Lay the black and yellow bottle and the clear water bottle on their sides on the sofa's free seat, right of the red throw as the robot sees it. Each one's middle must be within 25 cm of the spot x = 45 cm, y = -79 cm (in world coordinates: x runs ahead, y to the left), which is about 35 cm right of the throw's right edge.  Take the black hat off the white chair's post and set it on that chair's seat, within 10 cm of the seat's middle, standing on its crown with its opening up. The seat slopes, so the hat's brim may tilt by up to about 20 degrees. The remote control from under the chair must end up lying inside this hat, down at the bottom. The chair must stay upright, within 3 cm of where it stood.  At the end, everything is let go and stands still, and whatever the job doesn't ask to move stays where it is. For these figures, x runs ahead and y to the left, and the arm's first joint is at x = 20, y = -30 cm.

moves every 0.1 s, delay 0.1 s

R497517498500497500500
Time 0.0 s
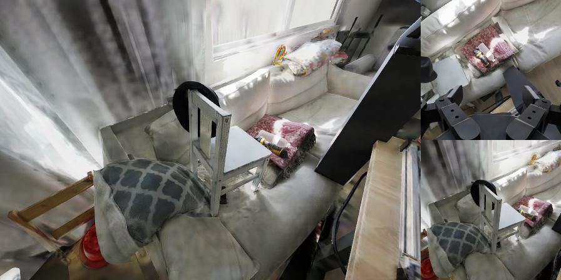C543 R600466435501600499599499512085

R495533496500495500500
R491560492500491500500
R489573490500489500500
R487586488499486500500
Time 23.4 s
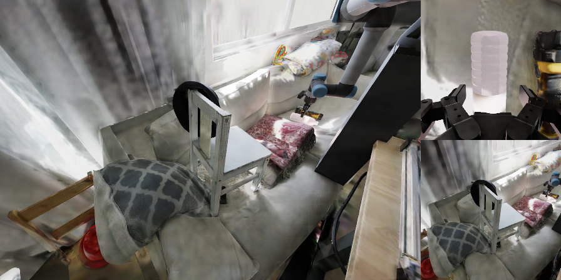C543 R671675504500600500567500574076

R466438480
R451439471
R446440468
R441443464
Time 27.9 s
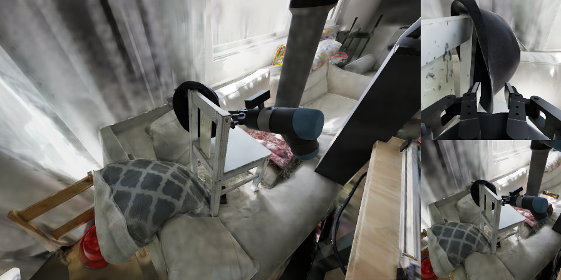C543 R508589378438534570575502566035

R484508518500503501500
R491505512
R496502506
R500500502500501500465
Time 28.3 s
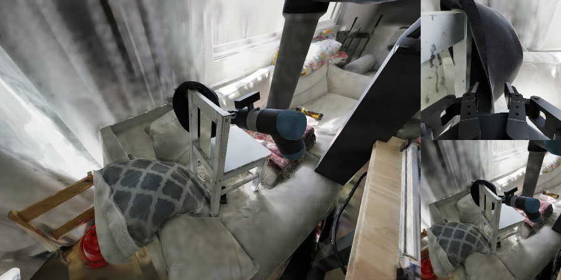C543 R505590381438533571576503565035

R500500501500501500465
R500500501500500500465
R499499501500500500479
R499499501500500500493
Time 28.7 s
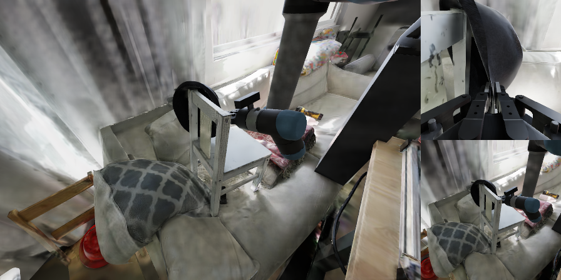C543 R505590382439534571576502564004

hold
hold
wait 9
R501493501
R502485503
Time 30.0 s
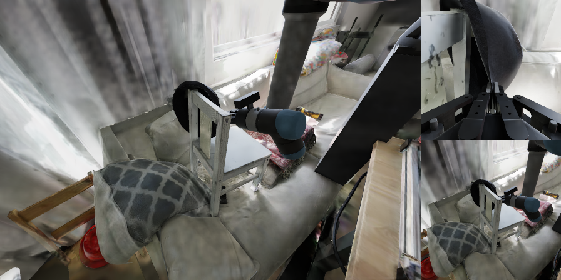C543 R505590382439534572577502564003

R503479505
R503479506
R509485516
R515490525
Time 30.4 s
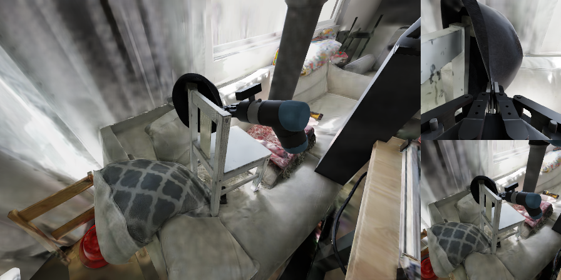C543 R506583384439533572577503564003

R521496536
R524498540
R527500542496497498497
R530502540491495496497
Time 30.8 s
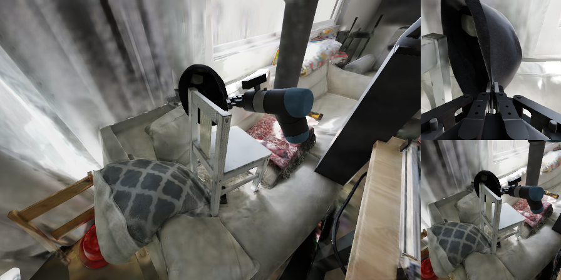C543 R514581398438534571576504565003

R530503532484490494497
R528502526479487493498
R526502520476485492498
R525501517476485492498
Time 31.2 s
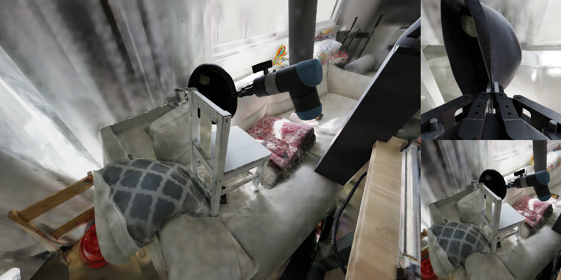C543 R524581408432553550566515574002

R524502515476485492498
R524502514476485492498
R522504512476485492498
R520504510476485492498
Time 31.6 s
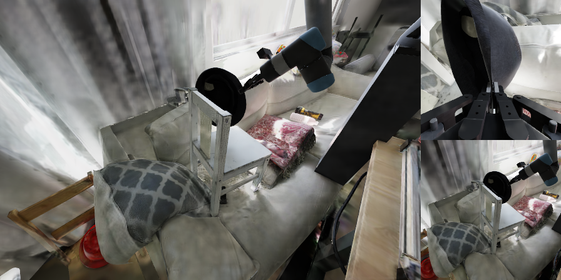C543 R531581413431570518553532578002

R517506507476485492498
R515506505476485492498
R512509501476485492498
R510510499476485492498
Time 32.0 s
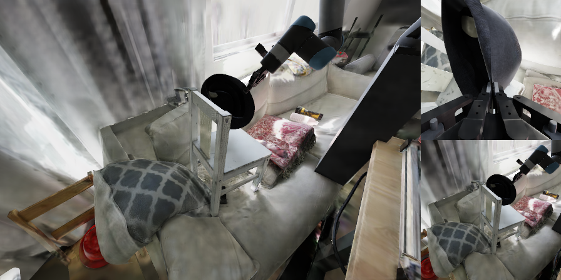C543 R537583415438577483542551575002

R506512497476485492498
R505512496476485492498
R502514493476485492498
R500515491476485493498
